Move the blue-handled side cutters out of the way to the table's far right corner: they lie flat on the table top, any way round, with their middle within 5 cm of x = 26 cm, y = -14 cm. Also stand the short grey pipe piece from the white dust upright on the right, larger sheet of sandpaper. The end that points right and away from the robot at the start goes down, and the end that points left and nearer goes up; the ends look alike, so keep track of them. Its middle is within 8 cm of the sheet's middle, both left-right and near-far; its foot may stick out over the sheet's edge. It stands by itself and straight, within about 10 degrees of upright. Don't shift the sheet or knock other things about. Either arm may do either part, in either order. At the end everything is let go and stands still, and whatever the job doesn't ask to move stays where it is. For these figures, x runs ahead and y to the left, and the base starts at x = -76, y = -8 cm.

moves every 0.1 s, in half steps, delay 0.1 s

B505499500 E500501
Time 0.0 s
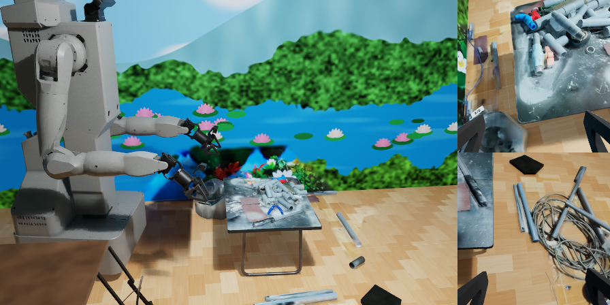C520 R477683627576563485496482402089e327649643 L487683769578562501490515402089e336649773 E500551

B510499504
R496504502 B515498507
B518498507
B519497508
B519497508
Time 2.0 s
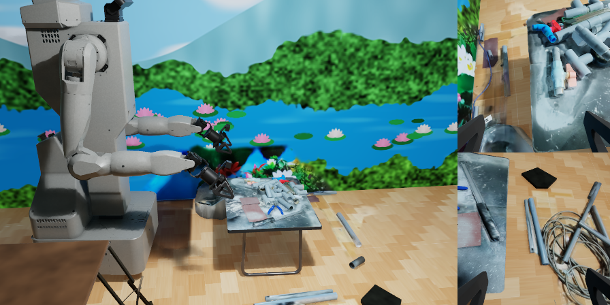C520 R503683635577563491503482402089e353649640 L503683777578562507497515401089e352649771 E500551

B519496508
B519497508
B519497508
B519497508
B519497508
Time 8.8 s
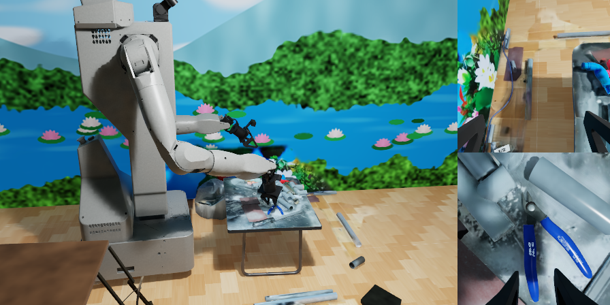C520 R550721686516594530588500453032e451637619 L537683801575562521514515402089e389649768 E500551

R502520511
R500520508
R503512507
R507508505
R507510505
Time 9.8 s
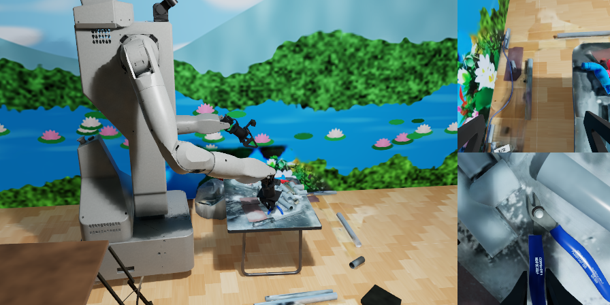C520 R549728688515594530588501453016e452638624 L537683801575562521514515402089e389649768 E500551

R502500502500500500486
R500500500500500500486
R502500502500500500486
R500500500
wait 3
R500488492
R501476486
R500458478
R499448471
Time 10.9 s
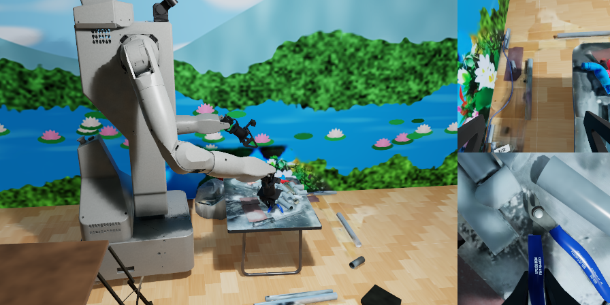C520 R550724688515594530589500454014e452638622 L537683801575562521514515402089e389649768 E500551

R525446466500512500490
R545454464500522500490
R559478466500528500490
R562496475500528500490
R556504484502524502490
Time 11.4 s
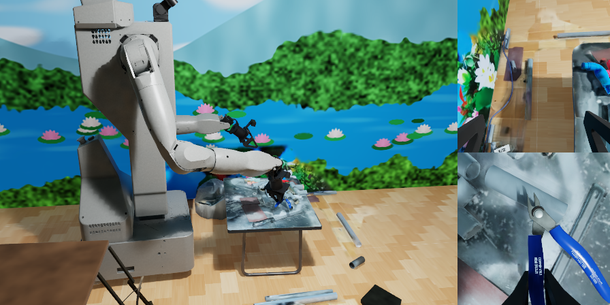C520 R560714679521594526581499441014e453636619 L537683801575562521514515402089e389649768 E500551

R556504486502524502490
R563502477502528500490
R563500479502526498490
R558508482502524500490
R554518484502524502490
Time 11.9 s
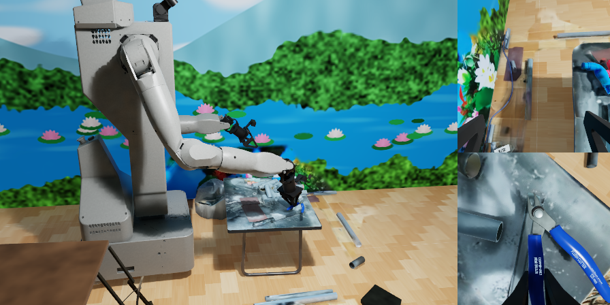C520 R576715671527594521564499423014e461636630 L537683801575562521514515402089e389649768 E500551

R547516488502520502490
R526522501502510500490
R511526506
R501530506
R498528502
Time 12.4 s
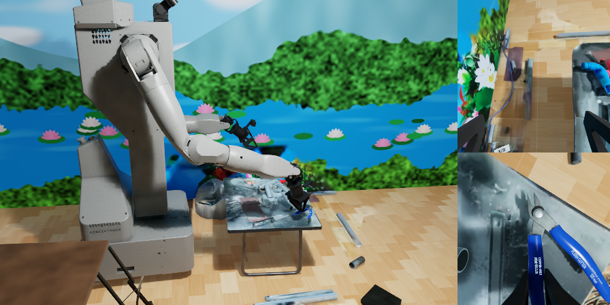C520 R582721669528594518556499417014e467634638 L537683801575562521514515402089e389649768 E500551

R500520500
R504512503
R505510505
R505510505
R501512504
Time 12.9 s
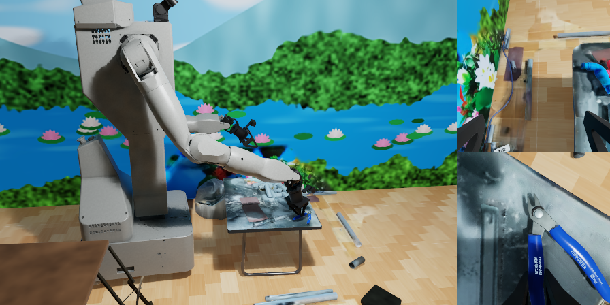C520 R582726669527594518556500417014e468633640 L537683801575562521514515402089e389649768 E500551

R502512502
R500508502
hold
hold
hold
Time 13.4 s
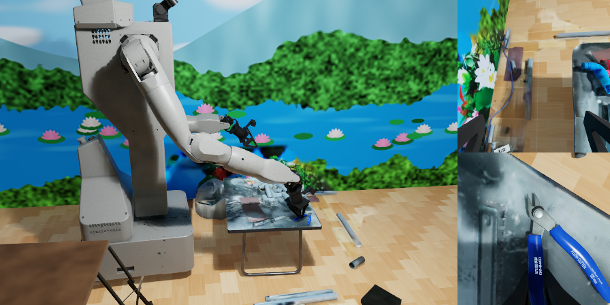C520 R582728669527594518556500417014e469633641 L537683801575562521514515402089e389649768 E500551

R500500502500502500514
R500500502500500500512
R500502502500500500510
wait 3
R500474500
R500448500
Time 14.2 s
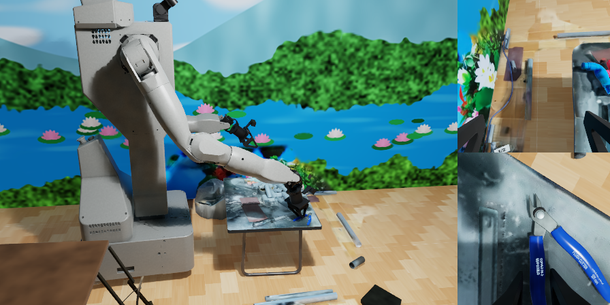C520 R582727669528594518556500417025e469633641 L537683801575562521514515402089e389649768 E500551

R496438511494482501519
R488446512485464503519
R485466515479454504510
R491480517479450502500
R498480520480448500500
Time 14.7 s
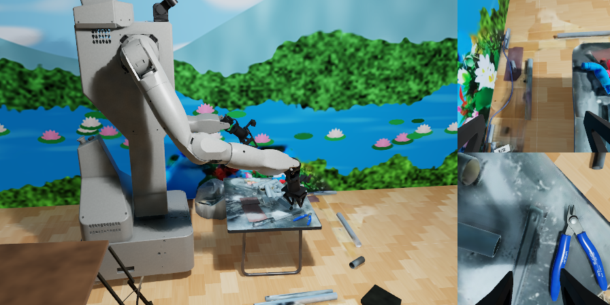C520 R577717677519597516576496435043e470631633 L537683801575562521514515402089e389649768 E500551

R498478522480448500500
R498480524477448502500
R497482526479448502500
R498480530479448502500
R496480532479448502500
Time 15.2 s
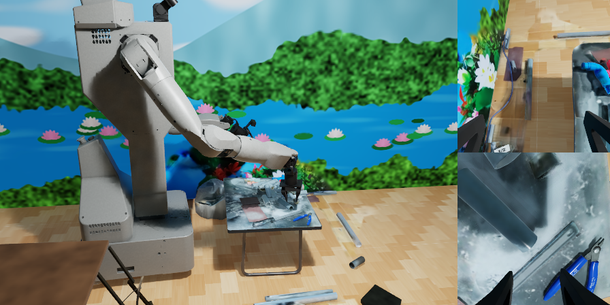C520 R573714684510599505598491480043e479624631 L537683801575562521514515402089e389649768 E500551

R494482531479448502500
R493484535481448503500
R493484539481448503500
R492484541481448503500
R493486535485456503500
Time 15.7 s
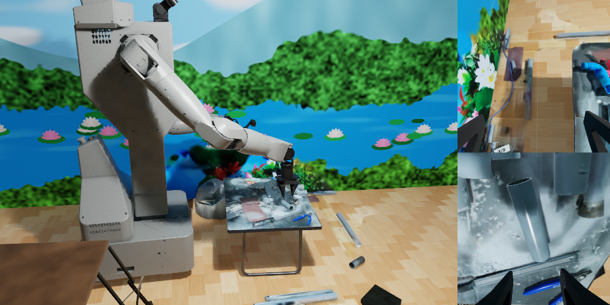C520 R569712692506599490596496528043e486618635 L537683801575562521514515402089e389649768 E500551

R497488528487466502500
R502512513494482499500
R503534505498494500500
R501530496
R495516495
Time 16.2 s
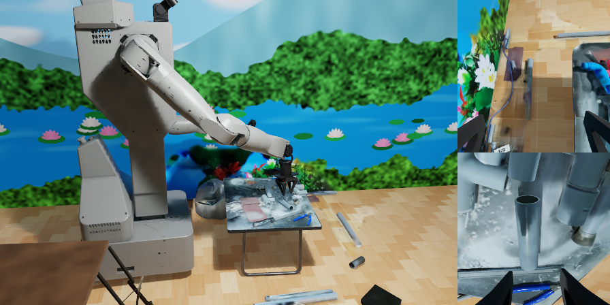C520 R569714696508599485589500546043e489616640 L537683801575562521514515402089e389649768 E500551

R494506501
hold
hold
R495520505
R492534511
R490530512
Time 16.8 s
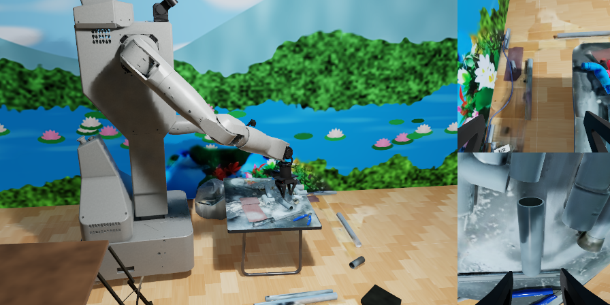C520 R569716697508599485589500546043e489617642 L537683801575562521514515402089e389649768 E500551

R491528506
R498526500
R501524494
R498520498
R498516500
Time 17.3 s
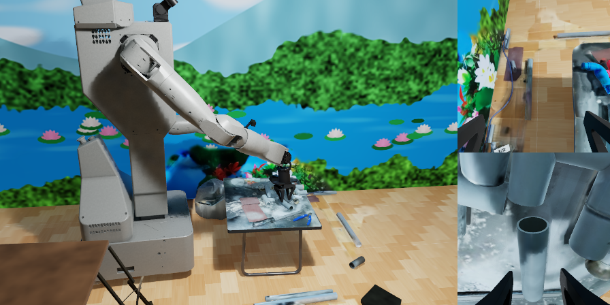C520 R568722698508599485589500546043e487619647 L537683801575562521514515402089e389649768 E500551

R500516502
R500516500
R500516500
R498512500
R498506500500498500460
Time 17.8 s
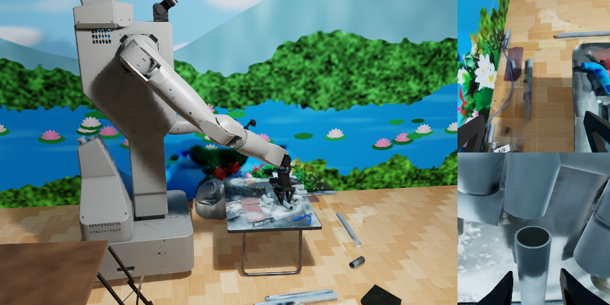C520 R568726698508599485589500547043e487620650 L537683801575562521514515402089e389649768 E500551

R500504498500498500460
R501502496500500500472
R501500496500502500475
R500500498500500498475
R500502498500500500475
R501502496
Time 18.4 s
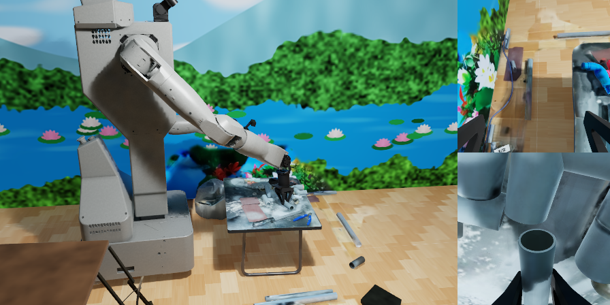C520 R567726698508599486588500548026e486620650 L537683801575562521514515402089e389649768 E500551

hold
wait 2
R506494491
R510488479
R513470476
R513456472
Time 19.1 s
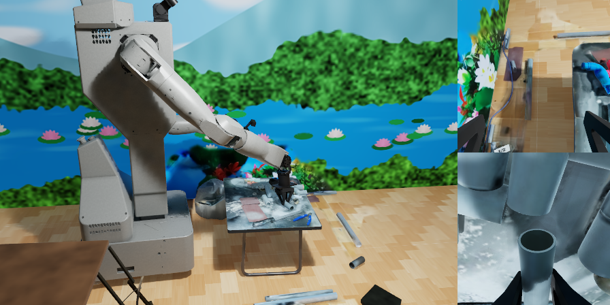C520 R567725696507599485588501547026e487619648 L537683801575562521514515402089e389649768 E500551

R508428481506502499490
R502408488512506500490
R483438485532512504490
R463478479548516507490
R442510463551518510490
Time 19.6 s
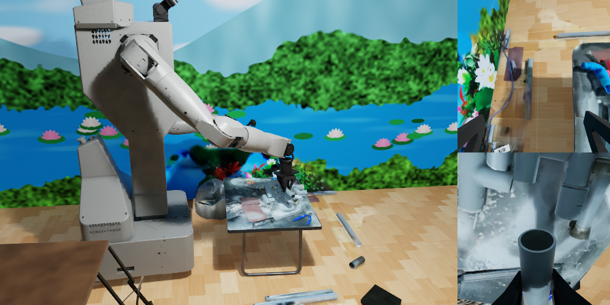C520 R569707697507600503590493542026e485617630 L537683801575562521515515402089e389649768 E500551

R419532456550516516490
R423526467552516514490
R432514471553518512490
R435508477553516512490
R437508480555516512490
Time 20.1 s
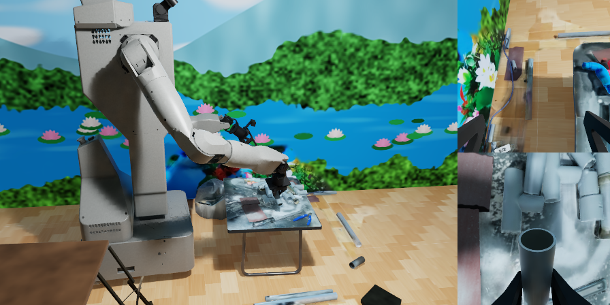C520 R554710690501588548597487522026e468624610 L537683801575562521515515402089e389649768 E500551

R435510477555518512490
R431514477553516512490
R429514478553516512490
R435510479555518512490
R439508480555518512490
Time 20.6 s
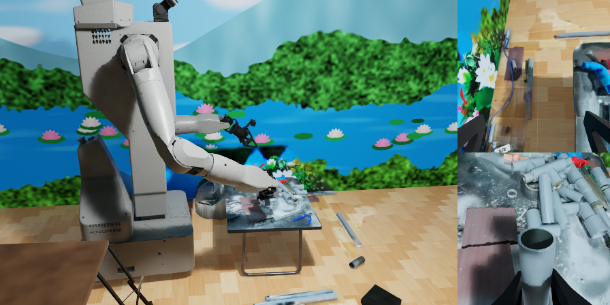C520 R542707686506553584599489500026e450630602 L537683801575562521515515402089e389649768 E500551

R438510484553516512490
R445510491545514511490
R456508498535512509490
R475506501520506504490
R491502502506502501490
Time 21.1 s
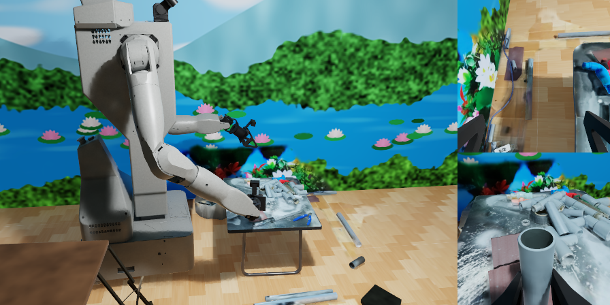C520 R529710682514520597599500485026e437635603 L537683801575562521515515402089e389649768 E500551

R506492503
R507490503
R506496499
R504498499
R504496501
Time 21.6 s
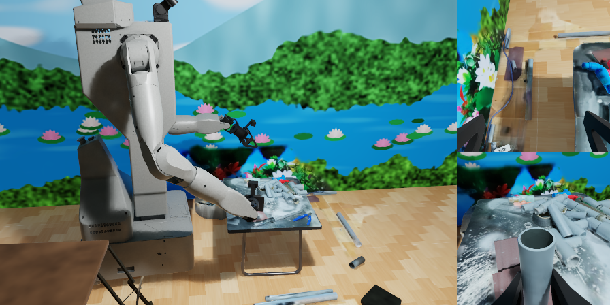C520 R529709683515518597599501485026e436636604 L537683801575562521515515402089e389649768 E500551

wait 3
R502510500
R500520500
R500522502
R497518506
R497516507
R497514506
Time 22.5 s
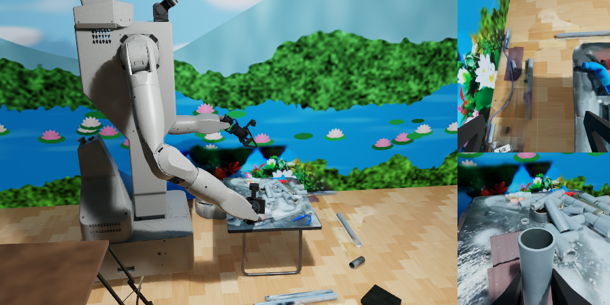C520 R530712682516518597599501484026e438637607 L537683801575562521515515402089e389649768 E500551

R497514506
R495516505
R495512505
R497506506
R497502506
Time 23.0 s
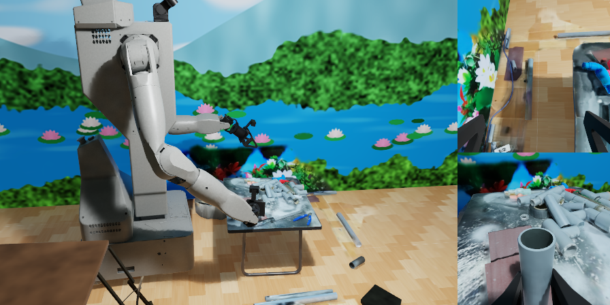C520 R530715682516518597599501484026e439638609 L537683801575562521515515402089e389649768 E500551

R497502504
R495502503
R495502505
R495502503
R497502504
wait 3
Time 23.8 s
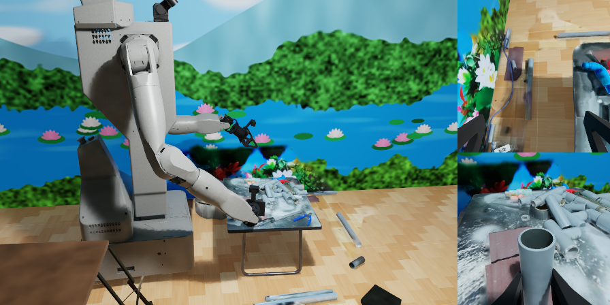C520 R530715683515517597599500484026e439638609 L537683801575562521515515402089e389649768 E500551

hold
R498500500500500500531
R498502500500500500531
R500502498500500500527
R500500498500500500507
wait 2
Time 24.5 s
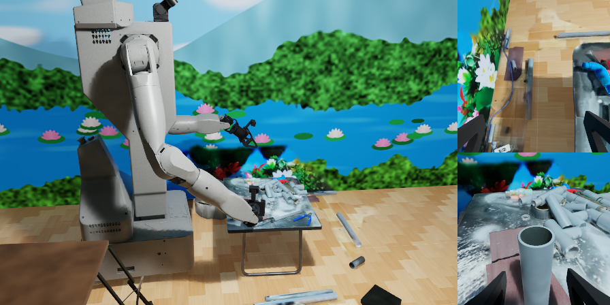C520 R530715683515517597599500485055e438637608 L537683801575562521515515402089e389649768 E500551

hold
R499492475
R495486452
R492464423
R487448406
R484450413
R485460430
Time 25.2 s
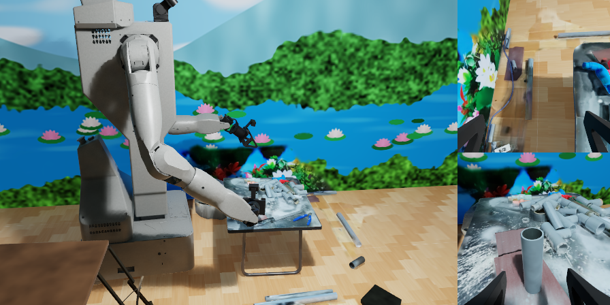C520 R529706670515517597599499485055e435634600 L537683801575562521515515402089e389649768 E500551

R490480466
R491496492
R495502503
R495502503
R498500502
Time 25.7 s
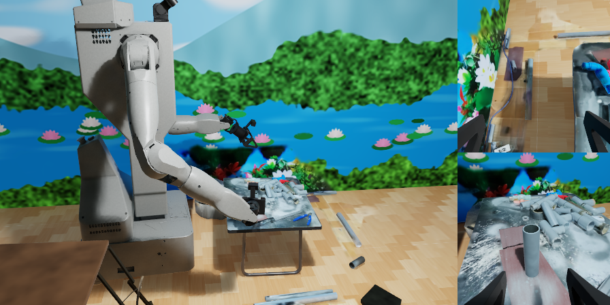C520 R528702663515518597599499485055e432630592 L537683801575562521515515402089e389649768 E500551

R498500502
hold
hold
hold
hold
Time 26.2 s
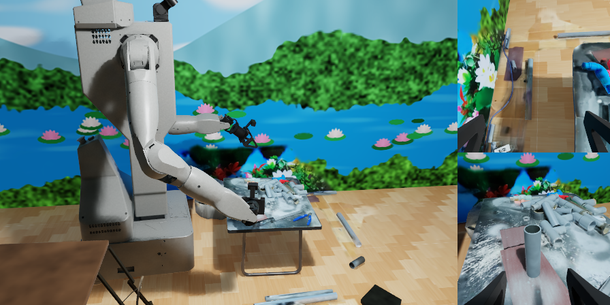C520 R527702663515518597599500485055e432630592 L537683801575562521515515402089e389649768 E500551

hold
hold
hold
hold
hold
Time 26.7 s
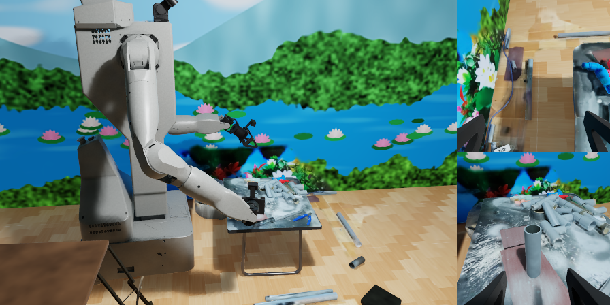C520 R527702663515518597599500485055e432630592 L537683801575562521515515402089e389649768 E500551

hold
hold
hold
hold
hold
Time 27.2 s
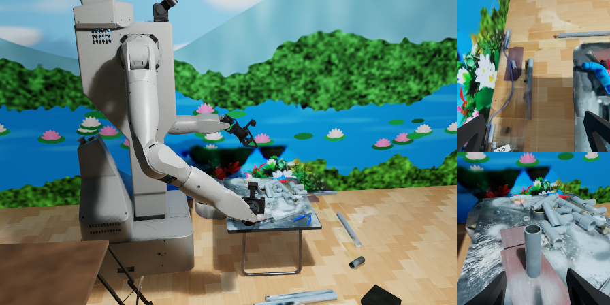C520 R527702663515518597599500485055e432630592 L537683801575562521515515402089e389649768 E500551

done
